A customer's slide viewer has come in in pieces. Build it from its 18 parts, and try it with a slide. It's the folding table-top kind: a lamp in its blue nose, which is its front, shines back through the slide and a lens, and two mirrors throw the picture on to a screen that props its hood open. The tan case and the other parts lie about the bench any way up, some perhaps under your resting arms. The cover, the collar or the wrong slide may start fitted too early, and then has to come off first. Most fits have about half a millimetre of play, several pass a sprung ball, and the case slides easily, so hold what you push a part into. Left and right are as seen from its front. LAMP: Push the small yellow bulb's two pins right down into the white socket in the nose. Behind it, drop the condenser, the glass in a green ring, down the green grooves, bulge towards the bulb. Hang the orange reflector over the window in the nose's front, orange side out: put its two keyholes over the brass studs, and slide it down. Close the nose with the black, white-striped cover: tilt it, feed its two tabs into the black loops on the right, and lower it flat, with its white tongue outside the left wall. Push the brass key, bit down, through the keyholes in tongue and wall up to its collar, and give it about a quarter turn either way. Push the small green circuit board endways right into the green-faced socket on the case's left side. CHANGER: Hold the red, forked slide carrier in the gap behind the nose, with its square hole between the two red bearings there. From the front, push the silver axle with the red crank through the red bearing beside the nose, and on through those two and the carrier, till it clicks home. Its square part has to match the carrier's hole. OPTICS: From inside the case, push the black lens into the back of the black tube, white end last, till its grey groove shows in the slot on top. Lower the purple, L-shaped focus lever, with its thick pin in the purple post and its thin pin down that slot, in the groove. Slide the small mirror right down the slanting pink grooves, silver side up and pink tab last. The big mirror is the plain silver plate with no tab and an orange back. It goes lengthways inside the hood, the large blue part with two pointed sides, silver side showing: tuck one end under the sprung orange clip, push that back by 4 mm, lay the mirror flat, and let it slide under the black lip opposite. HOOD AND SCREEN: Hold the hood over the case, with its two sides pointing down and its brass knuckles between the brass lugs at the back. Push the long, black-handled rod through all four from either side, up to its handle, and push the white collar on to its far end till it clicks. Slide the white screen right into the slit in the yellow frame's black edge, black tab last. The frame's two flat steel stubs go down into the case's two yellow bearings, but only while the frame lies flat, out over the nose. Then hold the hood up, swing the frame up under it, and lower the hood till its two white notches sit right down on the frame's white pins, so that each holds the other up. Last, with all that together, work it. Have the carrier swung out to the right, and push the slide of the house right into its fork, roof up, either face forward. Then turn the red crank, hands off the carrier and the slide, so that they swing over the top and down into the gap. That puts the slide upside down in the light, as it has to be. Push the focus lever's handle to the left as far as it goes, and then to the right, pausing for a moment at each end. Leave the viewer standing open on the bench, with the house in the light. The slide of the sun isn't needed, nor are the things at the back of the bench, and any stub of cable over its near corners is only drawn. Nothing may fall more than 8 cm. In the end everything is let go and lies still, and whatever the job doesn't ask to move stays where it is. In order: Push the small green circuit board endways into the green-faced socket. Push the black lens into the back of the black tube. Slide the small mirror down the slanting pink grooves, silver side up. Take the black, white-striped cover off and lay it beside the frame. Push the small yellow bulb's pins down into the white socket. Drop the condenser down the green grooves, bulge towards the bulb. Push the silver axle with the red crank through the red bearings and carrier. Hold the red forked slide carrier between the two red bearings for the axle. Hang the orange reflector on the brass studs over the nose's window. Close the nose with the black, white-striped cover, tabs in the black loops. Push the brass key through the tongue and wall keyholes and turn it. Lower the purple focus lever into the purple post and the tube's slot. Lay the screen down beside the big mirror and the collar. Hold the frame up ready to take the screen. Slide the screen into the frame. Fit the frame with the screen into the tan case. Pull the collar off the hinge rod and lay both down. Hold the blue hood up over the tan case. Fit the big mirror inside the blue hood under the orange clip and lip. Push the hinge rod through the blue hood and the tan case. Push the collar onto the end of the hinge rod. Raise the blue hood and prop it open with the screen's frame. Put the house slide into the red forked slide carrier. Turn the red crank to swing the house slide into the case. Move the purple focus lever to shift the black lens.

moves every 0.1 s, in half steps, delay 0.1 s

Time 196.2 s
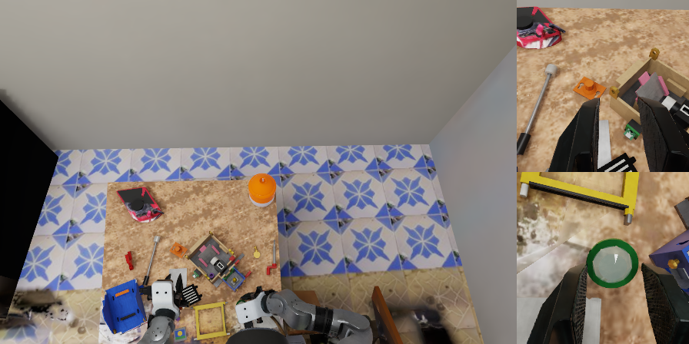C564 R496775278435576508476470592033e564732258 L449746295503547588600495500022e427713215

R558446547557498523490 L568540508487520468500
R551456536551492513490e546462460 L592552505482526457500
R537468526538490506490e528472476 L617558499477536450500
R533478521528492500490 L633564489471542449500
R516486513516494500490 L641558476468548453500
